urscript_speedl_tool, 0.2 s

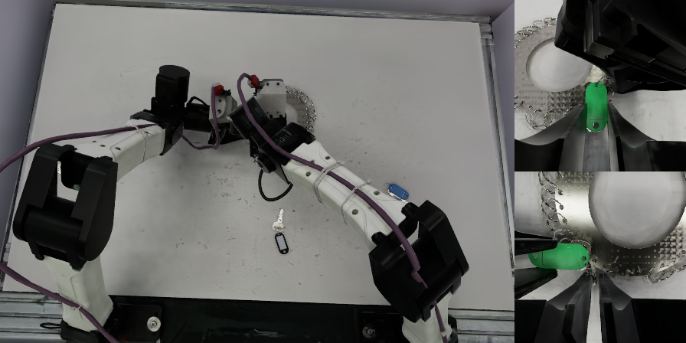R 26 738 238, 0 85 53, 100 -1 2, 7. L -16 723 263, 97 25 -3, -3 -2 -100, 21. Camera 767, 1 97 22, 100 -1 0

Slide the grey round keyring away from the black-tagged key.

speedl(in_tool([-0.001, -0.001, 0.002, 0.00, 0.00, 0.00]), a=5) # right
rq_move(255) # right
speedl(in_tool([0.000, 0.000, 0.000, 0.00, 0.00, 0.00]), a=5) # left
rq_move(255) # left
